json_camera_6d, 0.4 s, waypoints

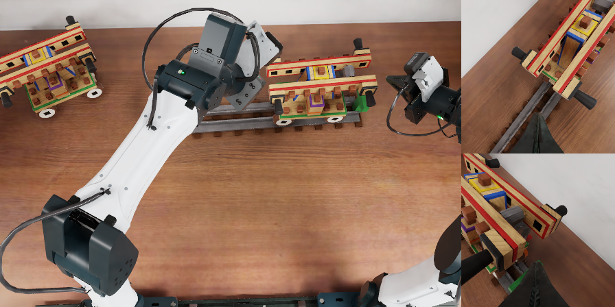R 337 -152 791, -58 -50 64, 65 -76 0, 0. L 37 -150 742, 42 -23 88, 68 72 -14, 0. Camera 898, -1 -35 -94
{"right": {"position": [0.337, -0.152, 0.791], "rotation": [-0.490, -0.419, -0.765, 0.652, -0.759, -0.002], "gripper": 0.000}, "left": {"position": [0.037, -0.150, 0.742], "rotation": [0.603, -0.650, -0.462, 0.676, 0.724, -0.137], "gripper": 0.000}}

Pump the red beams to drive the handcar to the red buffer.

{"right": {"position": [0.333, -0.149, 0.793], "rotation": [-0.476, -0.414, -0.776, 0.640, -0.768, 0.017], "gripper": 0.000}, "left": {"position": [0.037, -0.149, 0.744], "rotation": [0.605, -0.651, -0.458, 0.675, 0.724, -0.138], "gripper": 0.000}}
